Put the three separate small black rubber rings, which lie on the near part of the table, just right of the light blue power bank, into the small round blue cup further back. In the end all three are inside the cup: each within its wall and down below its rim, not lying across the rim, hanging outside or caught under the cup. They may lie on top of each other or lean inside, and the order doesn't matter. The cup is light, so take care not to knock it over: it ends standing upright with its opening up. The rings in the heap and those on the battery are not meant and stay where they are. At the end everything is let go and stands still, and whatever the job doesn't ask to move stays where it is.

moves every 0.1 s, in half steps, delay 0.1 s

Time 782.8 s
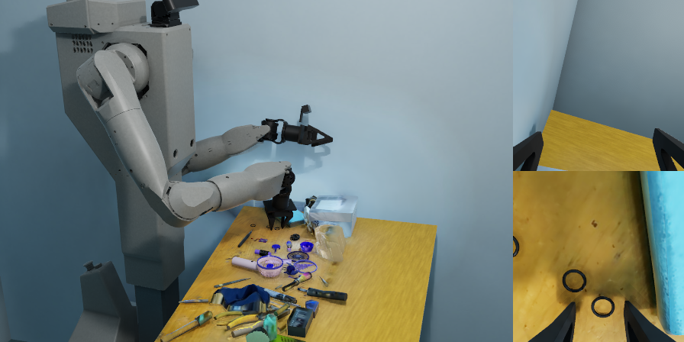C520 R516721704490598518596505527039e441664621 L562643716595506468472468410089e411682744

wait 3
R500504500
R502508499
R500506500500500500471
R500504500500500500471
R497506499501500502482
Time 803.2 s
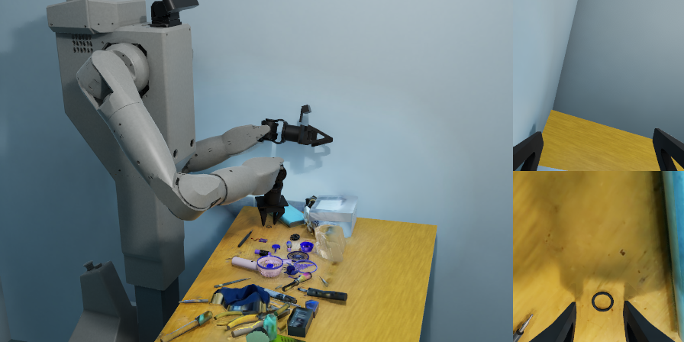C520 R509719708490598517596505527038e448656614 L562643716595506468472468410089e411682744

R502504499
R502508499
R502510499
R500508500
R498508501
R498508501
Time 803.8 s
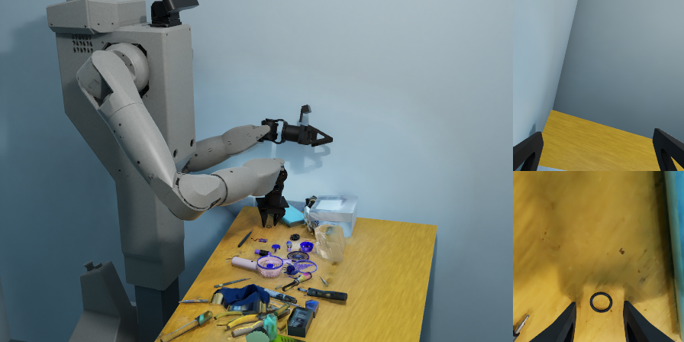C520 R509720708490598517596506527038e448656614 L562643716595506468472468410089e411682744

R501510502
R500512500
R500508500e489510506
R501506502e489510506
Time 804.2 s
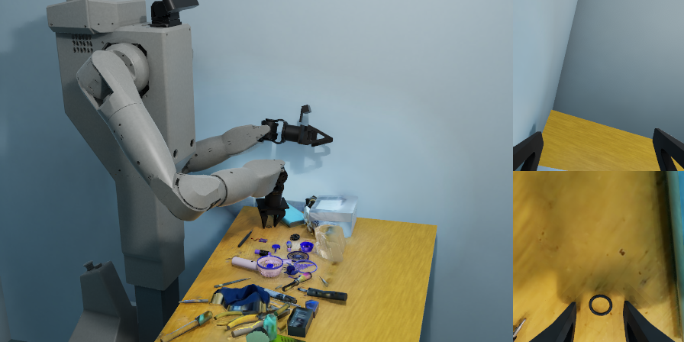C520 R509721708489598517596506527038e448657614 L562643716595506468472468410089e411682744

R496508501
R500506500
R503504501
R502504499
R502504499
R501504502
R503504501499500498472
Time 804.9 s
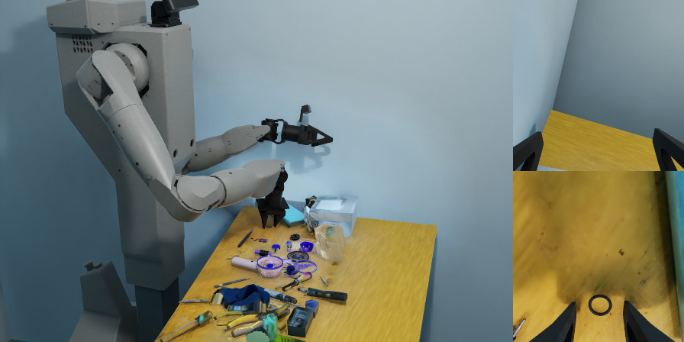C520 R509721708489598517596506527038e447658615 L562643716595506468472468410089e411682744

R502504499499500498472
R495502498500500500483
R496500500500500500493
R496500500501500502493
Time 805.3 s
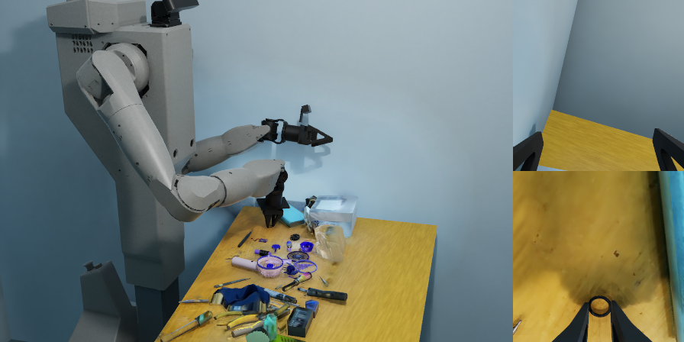C520 R510721708491598518596504527018e447658615 L562643716595506468472468410089e411682744

R496498500501500502493
R497480497
R497460497
R509450479
R527450462
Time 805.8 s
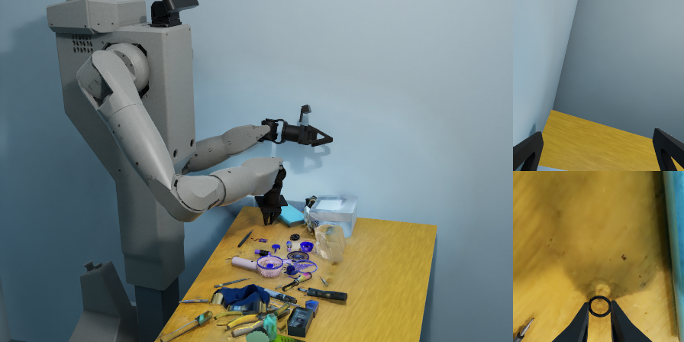C520 R508718709490598518596505528018e447657614 L562643716595506468472468410089e411682744

R544464441
R549482431
R545492430
R527494452
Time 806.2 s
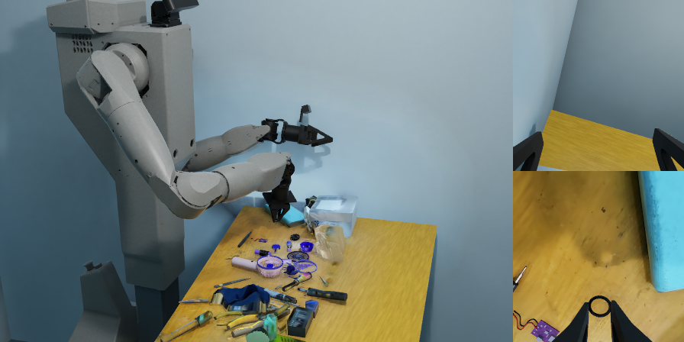C520 R516712699491598518596504528018e449653609 L562643716595506468472468410089e411682744

R528494454
R536496446
R546496434e514472474
R534492453e513474478
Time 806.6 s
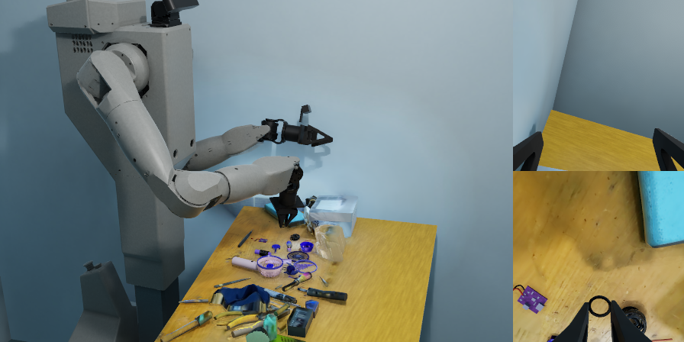C520 R522713690490598518596505528018e449651606 L562643716595506468472468410089e411682744

R537490446
R539494443
R539498439
R528498455
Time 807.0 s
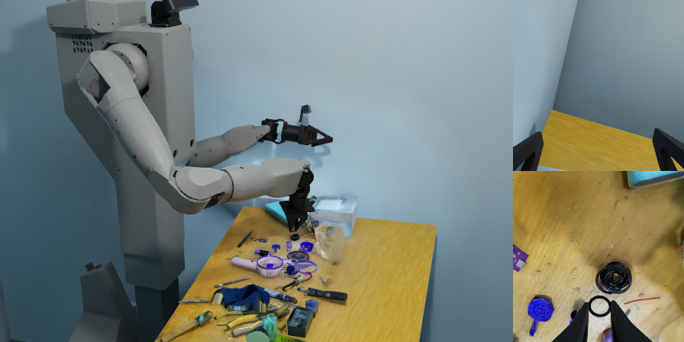C520 R529712680490598518596505528018e451647602 L562643716595506468472468410089e411682744

R528494460
R525494465
R521496469
R519494472
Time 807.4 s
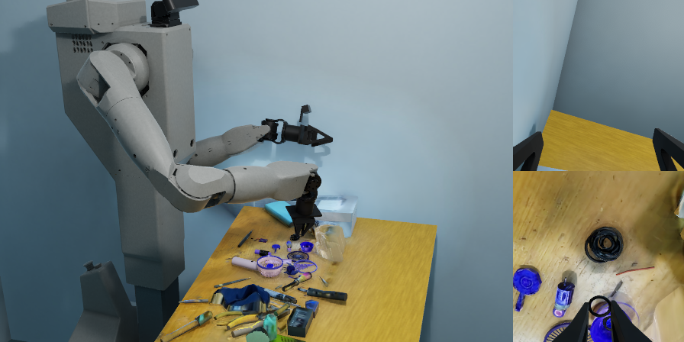C520 R534713672490598518596505528018e452645601 L562643716595506468472468410089e411682744

R515494477
R514496480e509484490
R511494483e509484490
R515492482
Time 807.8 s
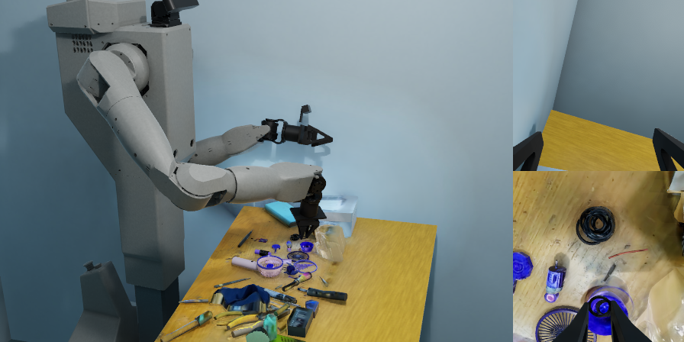C520 R537713669490598518596505527018e453643600 L562643716595506468472468410089e411682744

R511494483
R509496484
R505496490
R504494492
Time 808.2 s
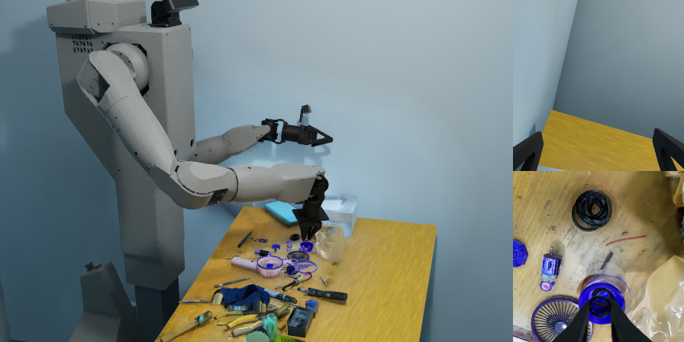C520 R538713667490598518596505527018e453642600 L562643716595506468472468410089e411682744

R503494497
R501494497
R501496497
hold
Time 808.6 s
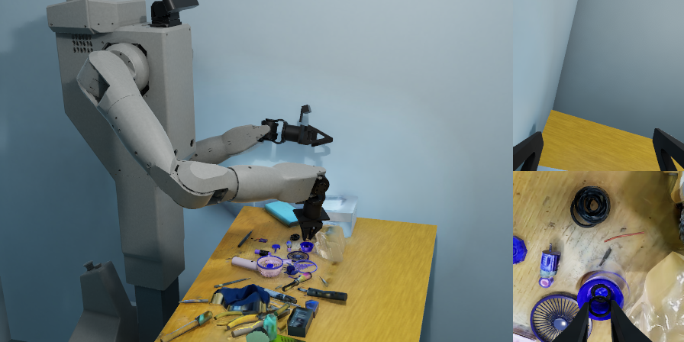C520 R539712666490598518596505527018e454642599 L562643716595506468472468410089e411682744

hold
R499508498
R500516496
R500520494
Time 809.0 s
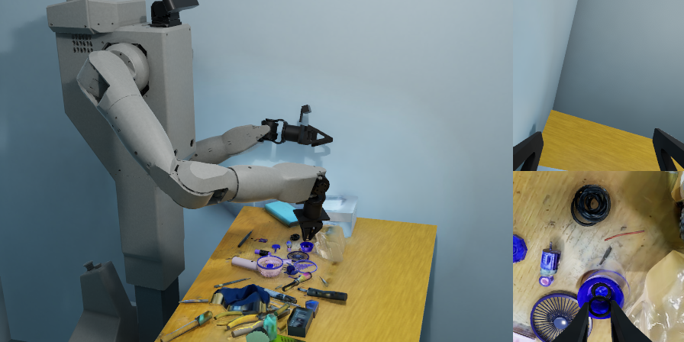C520 R539713665490598518596505527018e454642599 L562643716595506468472468410089e411682744

R499518498
R496514501500500500514
R496508501500500500506
R498504501
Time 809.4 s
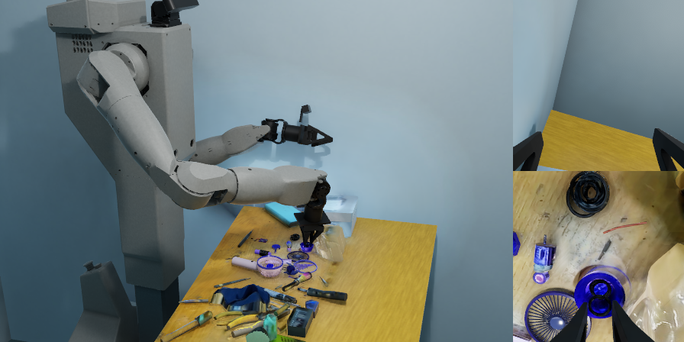C520 R539715664490598518596505527023e453642599 L562643716595506468472468410089e411682744

hold
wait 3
R500484500
R500464500
R502430493500500500521
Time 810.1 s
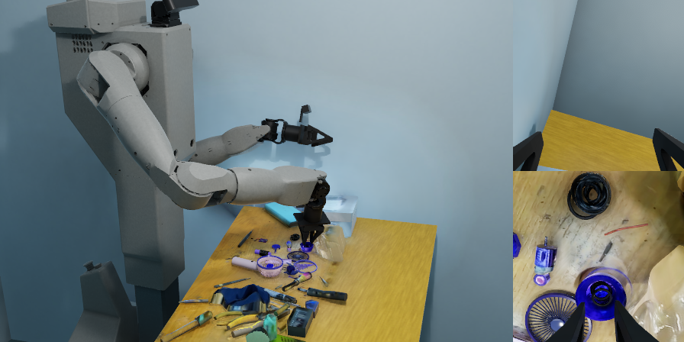C520 R539714665490598518596505527024e453642599 L562643716595506468472468410089e411682744

R506404481499500498521
R511428479499502496513
R512468485
R502498493
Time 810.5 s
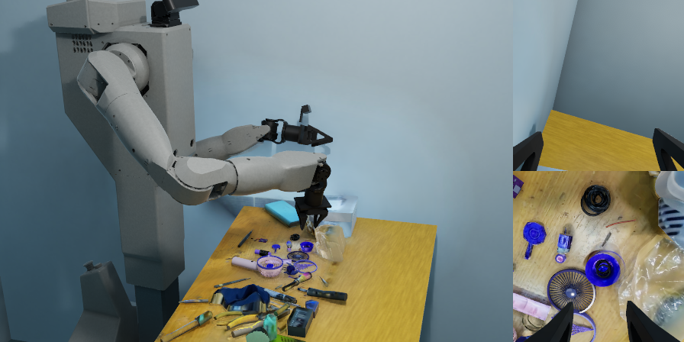C520 R540700662491598518596504527043e454638595 L562643716595506468472468410089e411682744

R492510501
R494504502
hold
hold
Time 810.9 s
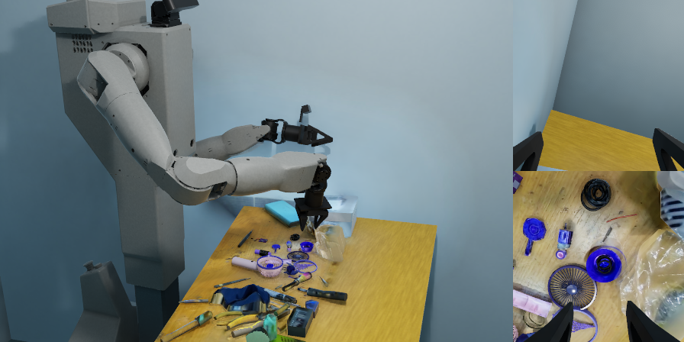C520 R539701661491598517596504527043e453637594 L562643716595506468472468410089e411682744

hold
hold
hold
hold
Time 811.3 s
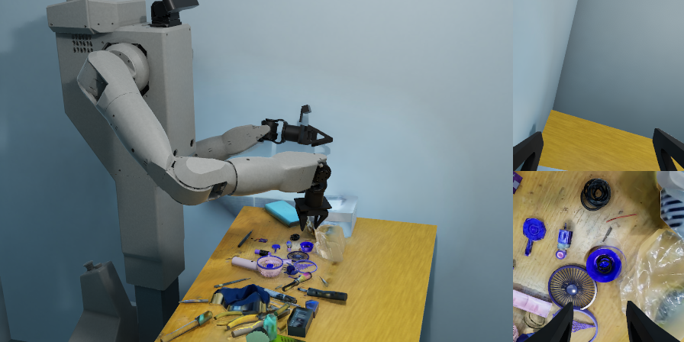C520 R539701661491598517596504526043e453637594 L562643716595506468472468410089e411682744

hold
hold
hold
hold
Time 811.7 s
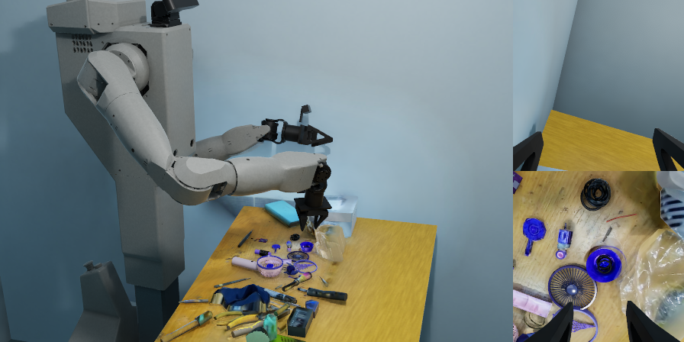C520 R539701661491598517596504526043e453637594 L562643716595506468472468410089e411682744

hold
hold
hold
hold
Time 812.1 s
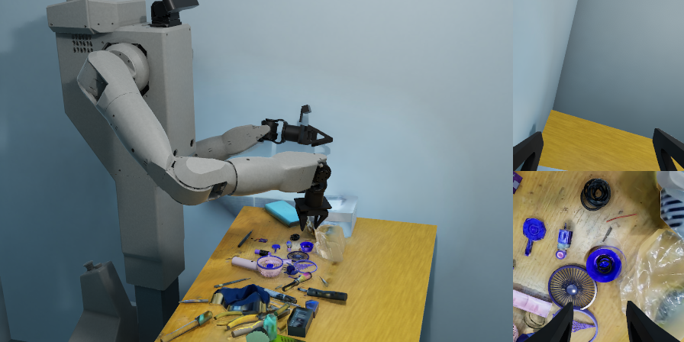C520 R539701661491598517596504526043e453637594 L562643716595506468472468410089e411682744

done
